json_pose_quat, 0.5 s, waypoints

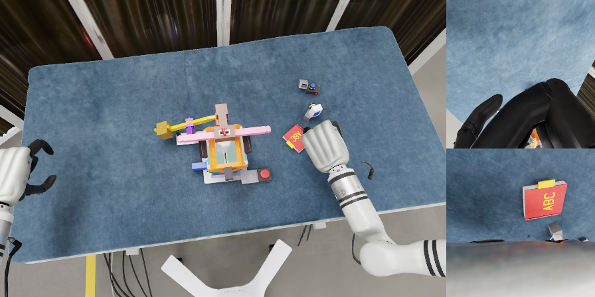R 391 -280 82, 35 -22 -91, 85 48 21, 34, tips -19 95 112, -35 123 135, -30 86 77, -42 86 60, -61 81 54. L 379 346 180, 33 -47 -82, 92 -5 39, 44, tips 12 90 118, 34 126 143, 31 83 84, 45 84 67, 61 81 58. Camera 147 10 760, 35 -5 -93, -14 -99 0
{"right": {"position": [0.391, -0.280, 0.082], "rotation": [0.211, 0.508, 0.835, -0.004], "gripper": 0.034, "thumb": [-0.019, 0.095, 0.112], "index": [-0.035, 0.123, 0.135], "middle": [-0.030, 0.086, 0.077], "ring": [-0.042, 0.086, 0.060], "little": [-0.061, 0.081, 0.054]}, "left": {"position": [0.379, 0.346, 0.180], "rotation": [0.297, 0.723, 0.622, -0.030], "gripper": 0.044, "thumb": [0.012, 0.090, 0.118], "index": [0.034, 0.126, 0.143], "middle": [0.031, 0.083, 0.084], "ring": [0.045, 0.084, 0.067], "little": [0.061, 0.081, 0.058]}}

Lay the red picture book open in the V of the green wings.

{"right": {"position": [0.388, -0.225, 0.042], "rotation": [0.263, 0.472, 0.838, -0.070], "gripper": 0.032}, "left": {"position": [0.371, 0.360, 0.180], "rotation": [0.293, 0.737, 0.609, -0.027], "gripper": 0.051, "thumb": [0.012, 0.090, 0.117], "index": [0.034, 0.125, 0.143]}}
